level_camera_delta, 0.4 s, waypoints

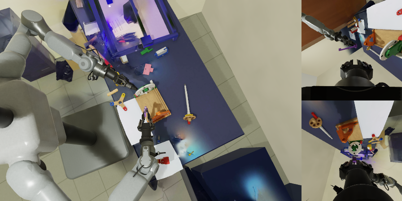R -23 1094 218, -2 40 92, -99 14 -9, 20. L -79 1026 331, 86 20 -47, 11 83 55, 22. Camera 1344, 0 97 25, 100 0 0

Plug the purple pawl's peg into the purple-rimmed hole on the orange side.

R529583425465480496480 L500500500500500500500
